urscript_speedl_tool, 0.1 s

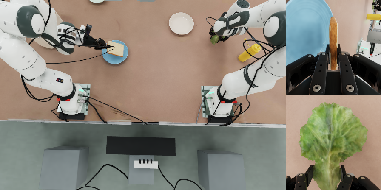R 545 1101 668, 0 100 -1, 82 0 -57, 57. L -245 1069 586, 87 50 -2, 50 -87 -1, 15. Camera 1172, 0 98 21, 100 0 0

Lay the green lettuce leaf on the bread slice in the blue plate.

speedl(in_tool([-0.071, -0.075, -0.022, 0.02, 0.04, -0.09]), a=5) # right
rq_move(90) # right
speedl(in_tool([0.000, -0.042, 0.025, 0.00, 0.00, 0.00]), a=5) # left
rq_move(210) # left
